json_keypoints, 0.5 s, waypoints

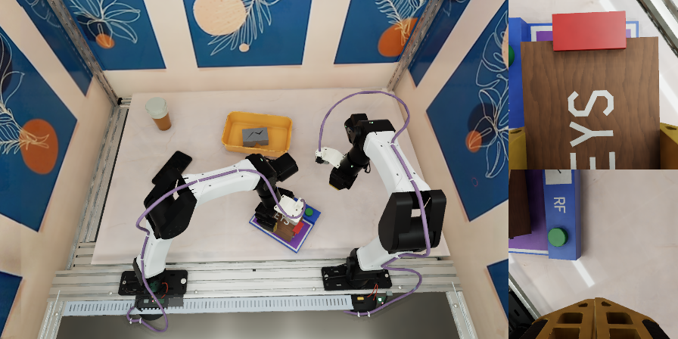R 249 -253 143, -7 26 -96, 80 -57 -21, 0. L 174 -83 74, -26 -31 -91, -82 57 3, 76. Camera -172 -12 961, 51 0 -86, -2 -100 -2
{"right": {"points": [257.3, -283.9, 259.0, 241.1, -247.3, 145.5, 257.0, -258.7, 141.3]}, "left": {"points": [204.7, -45.9, 183.9, 134.6, -55.9, 75.9, 212.8, -110.8, 72.5]}}

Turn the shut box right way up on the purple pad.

{"right": {"points": [257.4, -283.1, 259.9, 241.6, -246.6, 146.3, 257.5, -258.0, 142.1]}, "left": {"points": [206.7, -49.8, 171.1, 140.9, -65.0, 63.2, 210.3, -113.8, 61.2]}}
